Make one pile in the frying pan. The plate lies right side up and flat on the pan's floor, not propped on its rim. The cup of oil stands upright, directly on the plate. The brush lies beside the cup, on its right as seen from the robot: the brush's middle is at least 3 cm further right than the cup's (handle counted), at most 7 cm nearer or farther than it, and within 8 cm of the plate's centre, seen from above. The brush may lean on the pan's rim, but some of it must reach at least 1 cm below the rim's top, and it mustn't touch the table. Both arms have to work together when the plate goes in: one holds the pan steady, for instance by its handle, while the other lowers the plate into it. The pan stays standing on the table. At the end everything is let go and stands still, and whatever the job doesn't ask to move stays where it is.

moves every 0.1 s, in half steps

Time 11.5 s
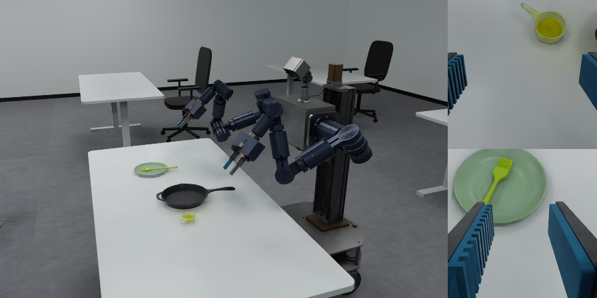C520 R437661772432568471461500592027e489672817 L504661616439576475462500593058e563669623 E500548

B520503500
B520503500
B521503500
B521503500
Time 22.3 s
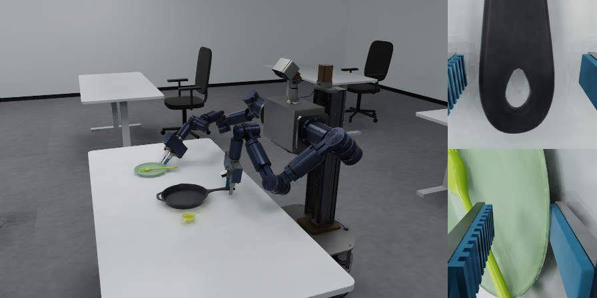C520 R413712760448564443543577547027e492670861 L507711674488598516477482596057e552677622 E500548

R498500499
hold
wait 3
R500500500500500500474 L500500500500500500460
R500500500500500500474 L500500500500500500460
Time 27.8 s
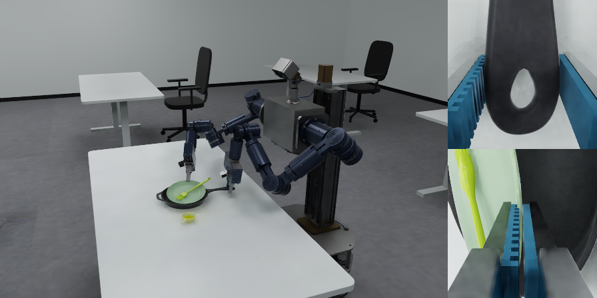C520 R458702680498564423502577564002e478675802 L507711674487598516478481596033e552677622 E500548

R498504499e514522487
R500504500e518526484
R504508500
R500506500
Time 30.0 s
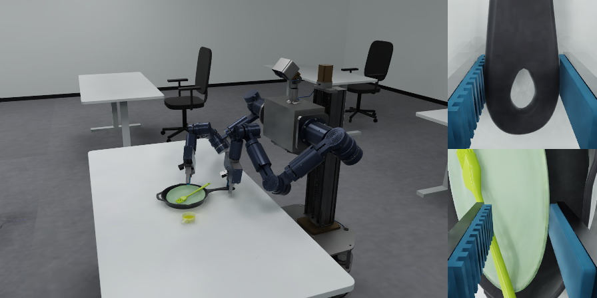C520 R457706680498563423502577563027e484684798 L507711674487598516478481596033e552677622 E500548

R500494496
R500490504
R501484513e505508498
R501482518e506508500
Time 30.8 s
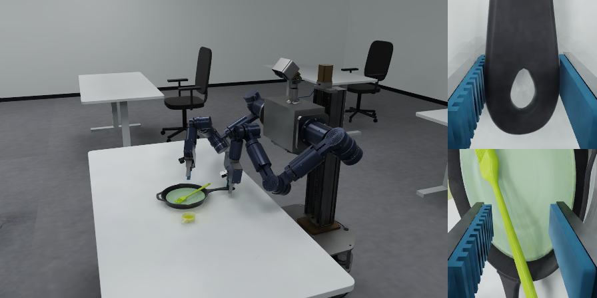C520 R458699684498564423502577564027e483683799 L507711674487598516478481596033e552677622 E500548

R499434513
R499426513e487474479
R502428512e490474476
R503444508
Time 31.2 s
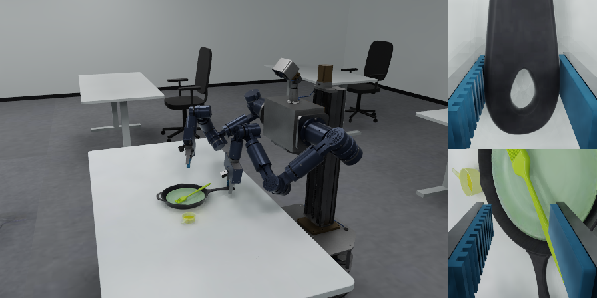C520 R457684688497564423502577564027e480677796 L506711674487598516477481596033e552677622 E500548

R500460506
R501480503
R500494500e504500491
Re504504491
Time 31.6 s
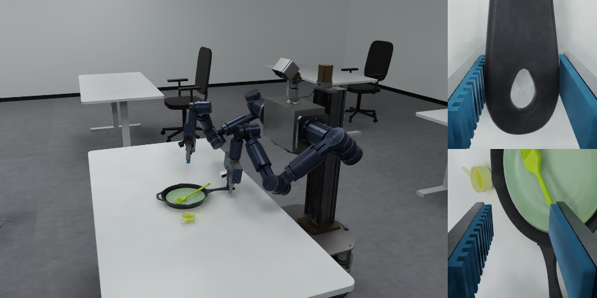C520 R458679688498563423502577563027e479675795 L506711674487598516477481596033e552677622 E500548

hold
hold
hold
L500498500500500500540
L500496500502500501540
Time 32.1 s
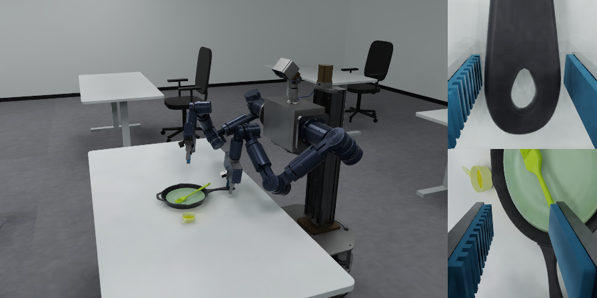C520 R458679688498563423502577563027e479675795 L507712674487598516477482596053e552677622 E500548

L500470500500500500540
L498446499500500500522
L484430480500500500506
L471422460
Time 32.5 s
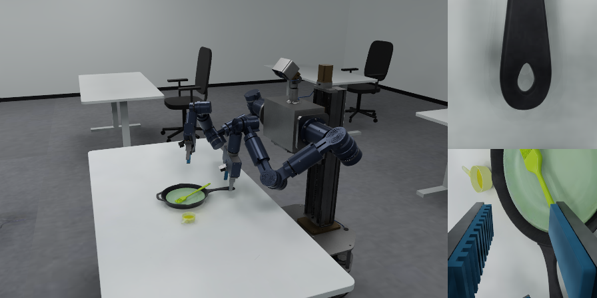C520 R458679688498563423502577563027e479675795 L505703672488598515476482596085e549672622 E500548

L463426448
L460432444e485426453
L468450456e491438455
L477464467
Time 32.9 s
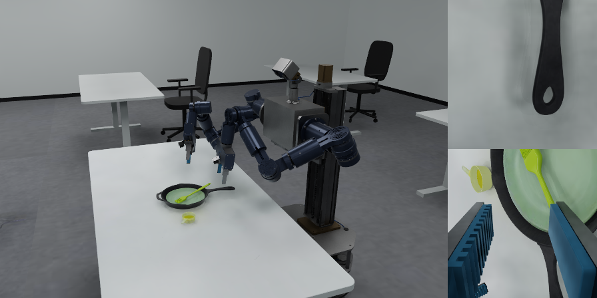C520 R458679688498563423502577563027e479675795 L497689661488598515477482596085e546657615 E500548

L489480485
L497494497
hold
hold
L488504488500496504500e503504493
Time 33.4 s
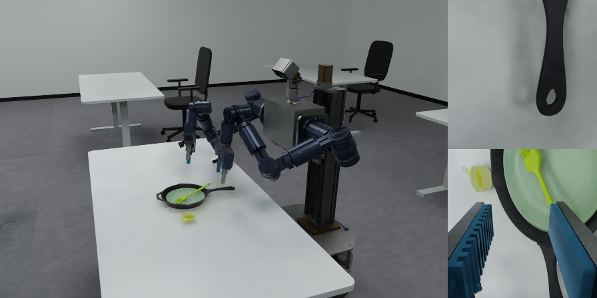C520 R458679688498563423502577563027e479675795 L496687659487598515476482595085e546656613 E500548

L458522456494488515500e509516473
L424542414484478528500e518526453
L407552381476476536500e526534437
L406550358470478540500e536538430
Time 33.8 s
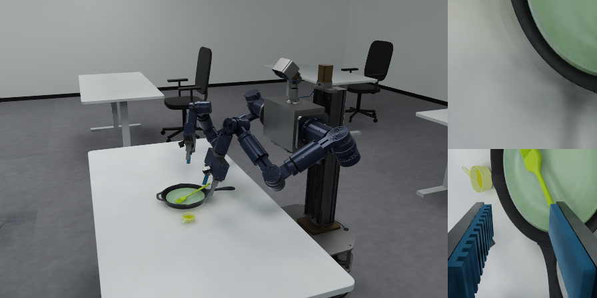C520 R458679688498563423502577563027e479675795 L479696639465594499465488593085e550661604 E500548

L418540359468484539500e539538432
L433530374469492537500e542534437
L456516408475500529500e535526452
L478508445483502515500e522514473
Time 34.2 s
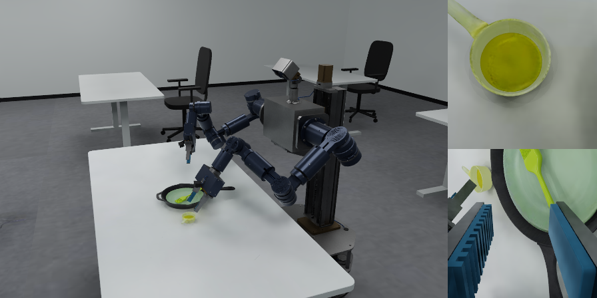C520 R458679688498563423502577563027e479675795 L467702615445581479462498592085e557668592 E500548

L491504479493500506500e508504490
hold
hold
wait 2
R502510494504498506500e501496492
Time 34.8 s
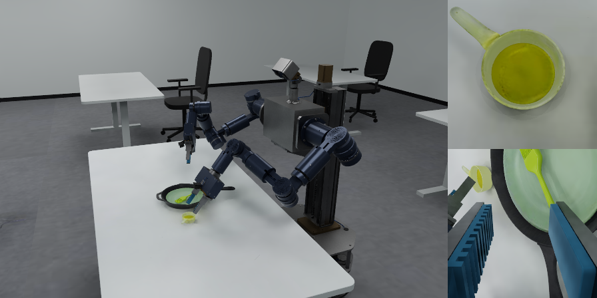C520 R458679688498563423502577563027e479675795 L466702614443579477462500593085e558668591 E500548

R508536475516494520500e505492472
R514562456528488538500e511484448
R520576443536480554500e518480432
R519572439541474567500e527476420
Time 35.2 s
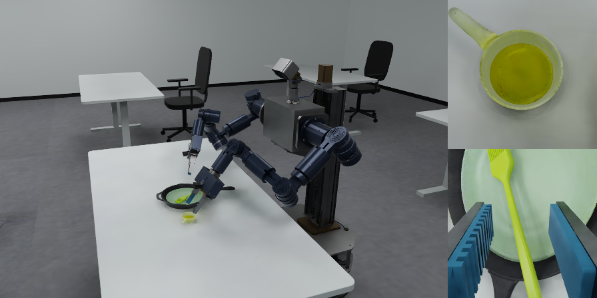C520 R460692680486575435477561576027e482673785 L466702614443579477462500593085e558669591 E500548

R517550438541472573500e535474417
R519528439537470576500e538474420
R519506443529472571500e539478434
R517492455521478554500e532484449
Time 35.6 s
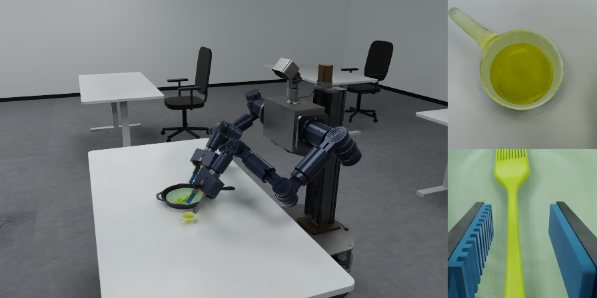C520 R464699667453573450436510576027e490668769 L466702614443579477462499593085e558669591 E500548

R512490470514486534500e523488466
R505494487505496513500e510494487
hold
hold
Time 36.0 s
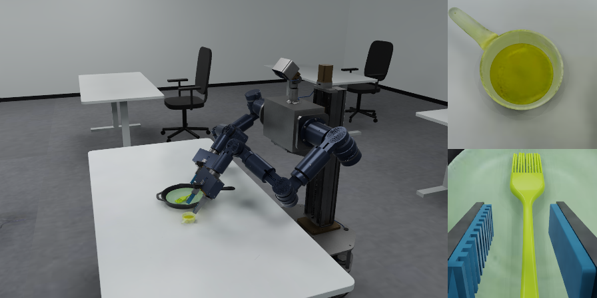C520 R465698664447570451432500574027e492667765 L466702614443579477462499593085e558669591 E500548

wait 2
R497522501e494504510
R493568506e483508525
R492578510e482510527
R495542507e490506518
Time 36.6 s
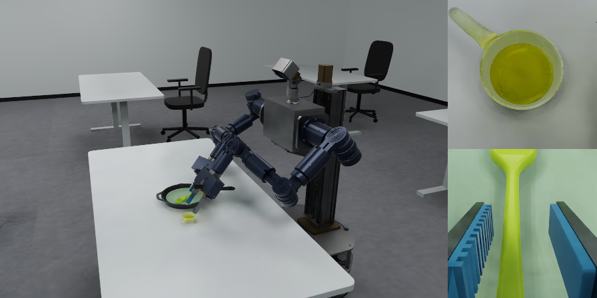C520 R463710666446570453433499574027e490668768 L466702614443579477462499593085e558669591 E500548

R499508502
hold
hold
hold
R501500498498500499473
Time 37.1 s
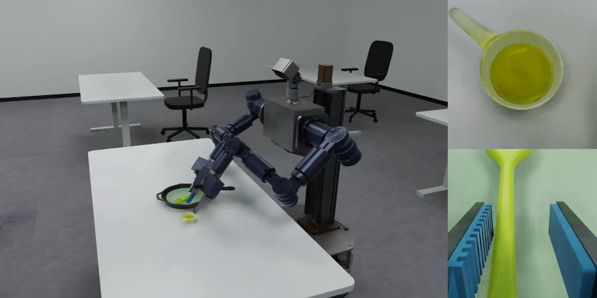C520 R463710666446570452433499574019e490668769 L466702614443579477462499593085e558669591 E500548

R501500498500500500472
R500498500500500500490
R497498501500500500493
R500500500500500500493
R500500500500500500493
R498492504 L498508499
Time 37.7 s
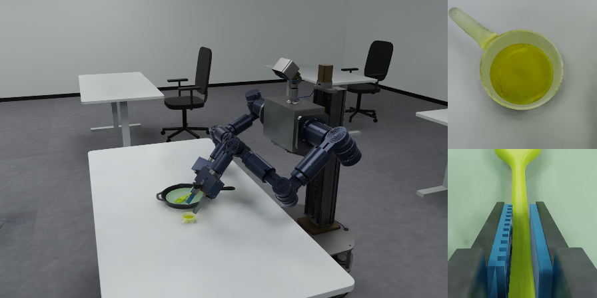C520 R464710666447570452433500574008e490668769 L466702614443579477462499593085e558669591 E500548

R494484508500504500493 L494518498
R492482510e512520496 L493520495e505534524
R494486508500504500493e519530497 L495516496e505542530
R495496511499506497493 L497516501
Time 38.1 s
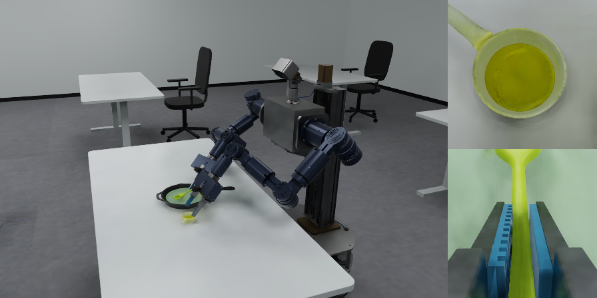C520 R462707667446570453435500576008e492671768 L465706614443579478463499593085e559675594 E500548

R493498512500504500493 L496512498
R490500513502506501493e518526499 L496510498
R493500512e523532497 L496510498e503526523
R498502510498504499493 L496510498e504528528
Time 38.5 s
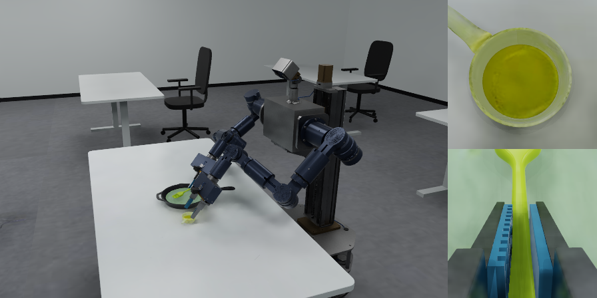C520 R461707669444570455437500578008e494675768 L464708614442579478463499593085e560677596 E500548

R494500508500504500493 L497510501
R494500508500504500493 L497506501
R495500507e517518496 L498506499
R495500507500504500493e519520495 L498506499e502514516
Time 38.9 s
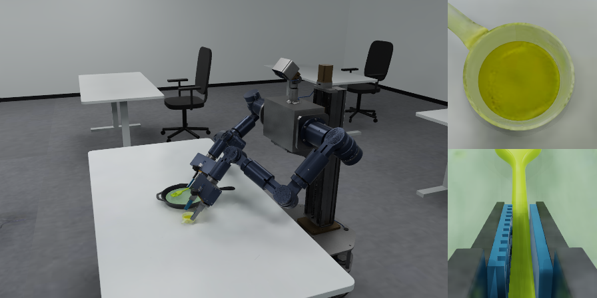C520 R459707671443569456439500579008e495677769 L463710614443579478463499593085e560679598 E500548

R498502504 L498504499e503516519
R499500502 L500506500
R498502504 L498504499
R498502504 L498504499
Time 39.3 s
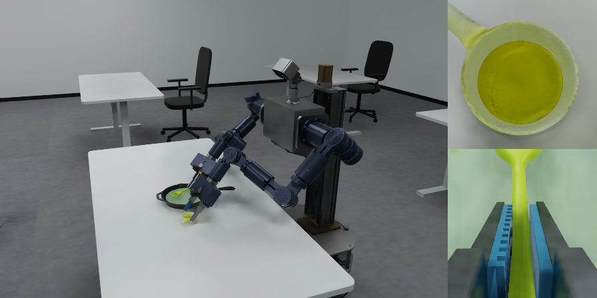C520 R460707671442569457440500580008e497678768 L463711613443579478463499593085e560681600 E500548

R498502504e515514495 L498504499
R497502503500502500493e518514494 L498504499
R499504502 L498502499e501508513
R499502502 L498504499e501510513
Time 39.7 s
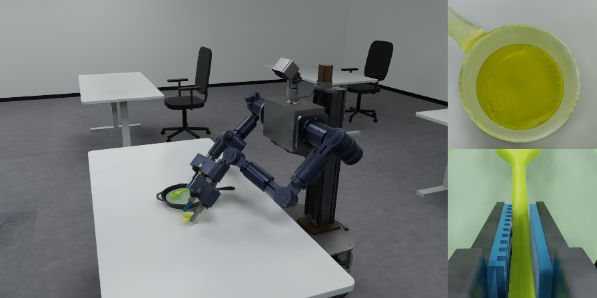C520 R459708672442569457441500580008e499681768 L462711613443579478463499593085e561682601 E500548

R498502504 L497504501
R498504504 L498504499
R498504504500502500492 L498504499
L498504499
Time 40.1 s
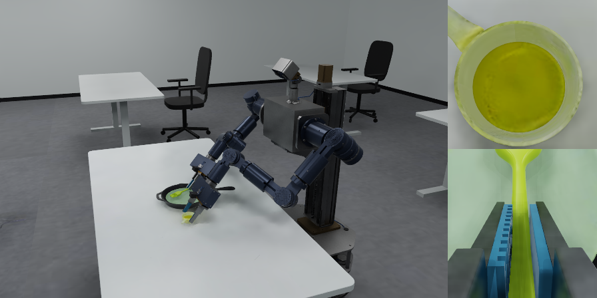C520 R459708673442569457441501581008e499681769 L462712613443579478463499593085e561683602 E500548

R497502501 L498504499
Re510506496
Re510506496
hold
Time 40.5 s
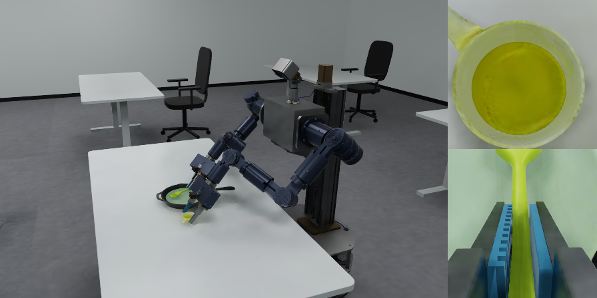C520 R458709673442569458442501581008e500682768 L462713613443579478463499593085e561683602 E500548

hold
hold
R500500500500502500515 L500500500500500500460
R500500500500502500515 L500500500500500500460
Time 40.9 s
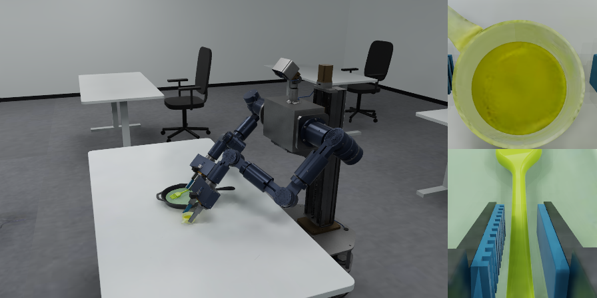C520 R458709673441569458442501581019e500682768 L462713613443579478463499593062e561683602 E500548

R500498500500500500506 L500498500500500500460
L501500498500500500460
L500500500500500500460
L500500500500500500460
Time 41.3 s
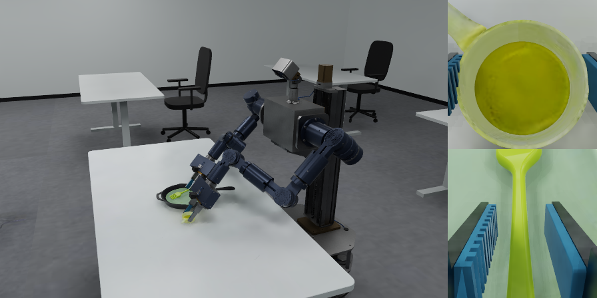C520 R458709673441569458442501581023e500682768 L462713613443579478463499593056e561683602 E500548

R500476500 L500482500
R500452500 L500466500
R499434508 L499456502
R496428516501500498500 L499450502500502500490
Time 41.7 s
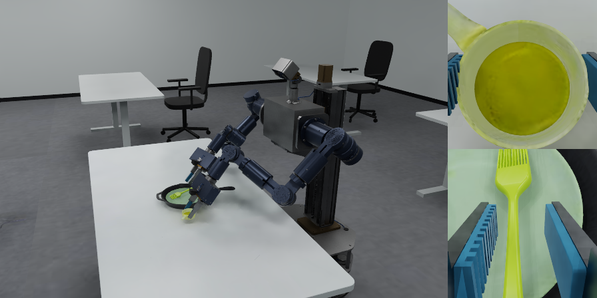C520 R458699675441570458443500582023e498678767 L462707612443579477462500593056e559680602 E500548

R487430540504502495500 L499444508500506500490
R481432561504502495500 L498442514500510500490
R477436575505502493500 L498438521500512500490
R475440581506502492500e479486513 L499436523500514500490
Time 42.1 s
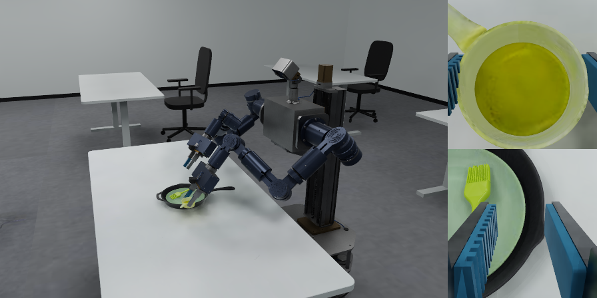C520 R454685688445574462443500582023e492672769 L462695616442579481470500595056e555673602 E500548

R475442581506502492500e484486508 L498434525500518500490
R477442579504502491500 L497432527500518500490
R476438579503502493500 L497434527500516500490
R475438581505502493500 L497434527501516503490
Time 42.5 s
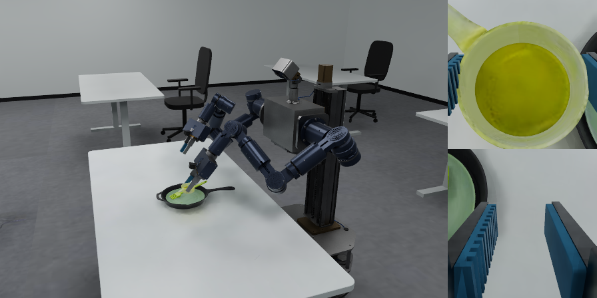C520 R450673703448578465444501583023e487667771 L461682621440579488481500598056e552666602 E500548

R477444575505502493500 L499442523501516503490
R484452565503502493500 L500450520500514500490
R490468546501504492500 L500462515500508500490
R490470535 L500468511500506500490
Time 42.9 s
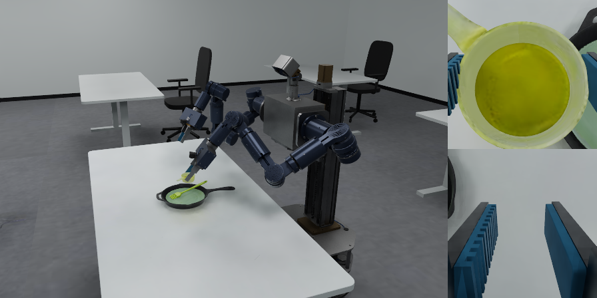C520 R445663717452581468445500583023e493664763 L461671625439579494491500600056e550658602 E500548

R494482519 L498484506
R498494506e492490510 L499494502
Re492494508
hold
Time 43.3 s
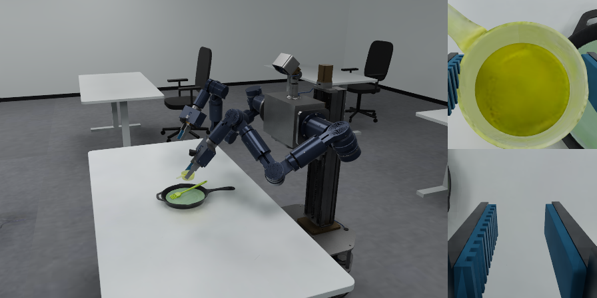C520 R445662719452582468445500583023e492662765 L461670626439579495492500600056e550656602 E500548

hold
hold
hold
hold
L494526515501498498490e500510511
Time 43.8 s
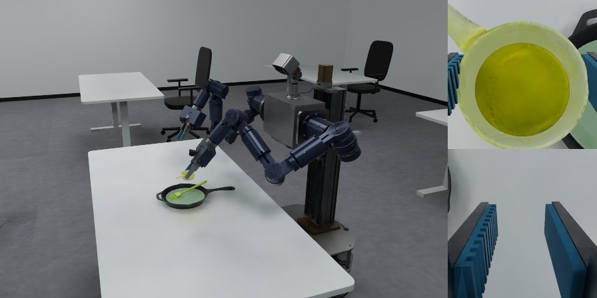C520 R445662719452582468445500583023e492662764 L461670626439579495492500600056e550656602 E500548

L485590557500492496490e500536537
L484650606500488496490e501562565
L494666638498490499490e507572581
L505640639498494504490e512562579
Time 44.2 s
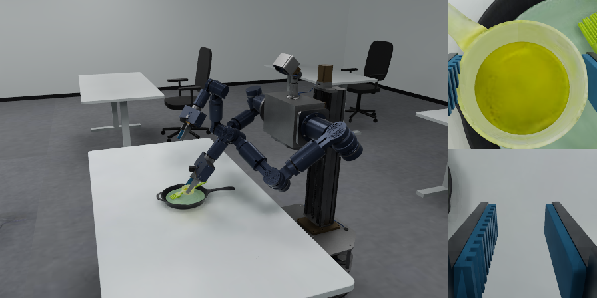C520 R445662719452582468445500583023e492662764 L459696646441580491484500599056e551667614 E500548

L509588602e512542555
L506532542e506516522
L501504509
hold
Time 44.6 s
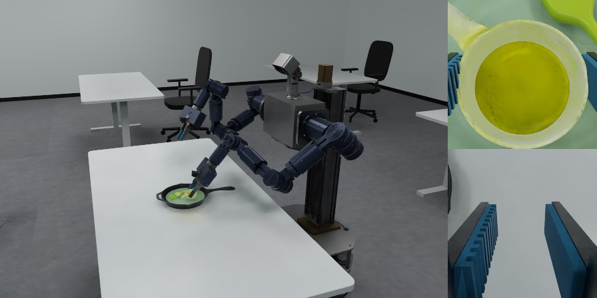C520 R445662719452582468445500583023e492662764 L460708659440579491484500599056e553673622 E500548

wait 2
L500502500
L500506500
L500504500e513526521
L500504500e516530529
L501506503
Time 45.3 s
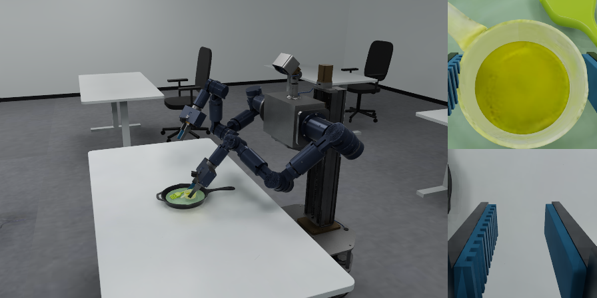C520 R445662719452582468445500583023e492662764 L460709659439579491484500599056e554676625 E500548

L500504500
L500504500e511516515
L500504500e513520521
L502506501
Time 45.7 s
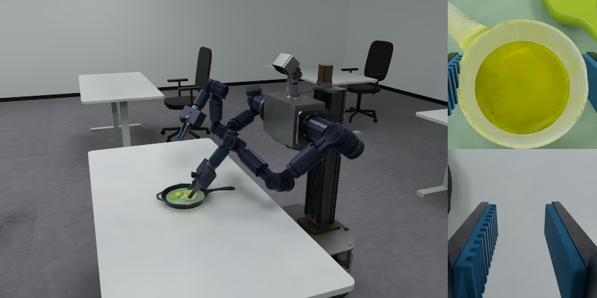C520 R445662719452582468445500583023e492662764 L460709659439579491484500599056e556678628 E500548

L500504500
L500504500
L500504500e509512510
L500504500e510512513
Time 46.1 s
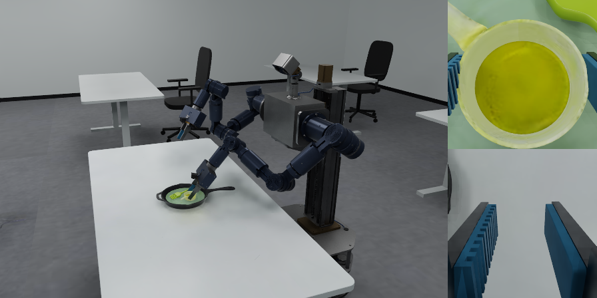C520 R445662719452582468445500583023e492662764 L460711659440579490484500599056e556680629 E500548

hold
hold
hold
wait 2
L500500500502500501521
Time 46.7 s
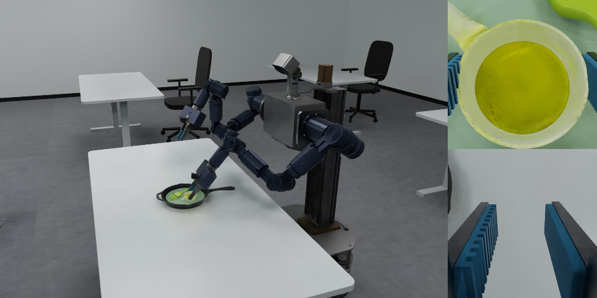C520 R445662719452582468445500583023e492662764 L460711659440579491484499599059e557680630 E500548

L500500500502500501521
L501500498500500500514
hold
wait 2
L506474500
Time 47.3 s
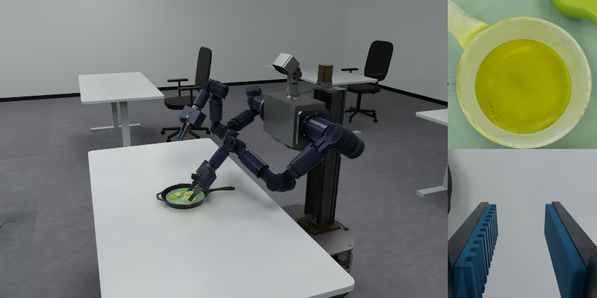C520 R445662719452582468445500583023e492662764 L460711658440579490484500599077e557680630 E500548

L510448502
L514432497
L519426491
L523428460
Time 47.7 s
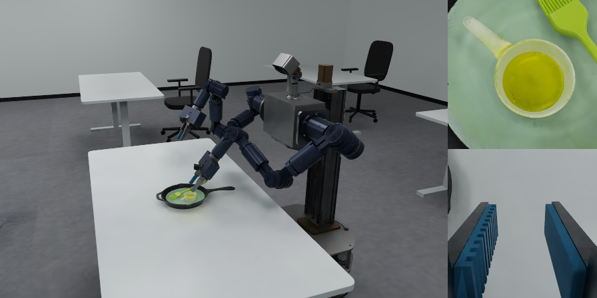C520 R445662719452582468445500583023e492662764 L464697656440579490484500599077e554676629 E500548

L529428432
L531434420
L531434420
L530438424
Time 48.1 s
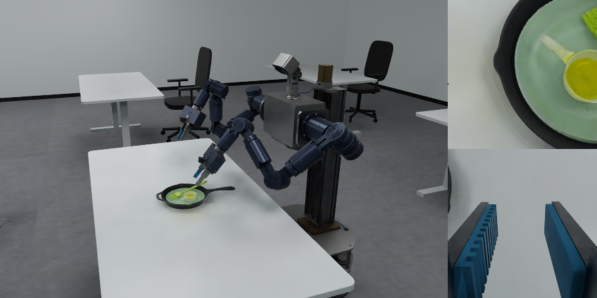C520 R445662719452582468445500583023e492662764 L470683640440579491484500599077e553673620 E500548

L528442429
L522458448e497478460
L515470463e499482467
L507482479
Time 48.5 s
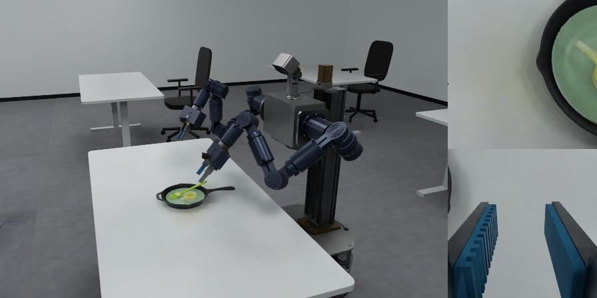C520 R445662719452582468445500583023e492662764 L474675630440579490483499599077e552669613 E500548

L500494494
hold
hold
hold
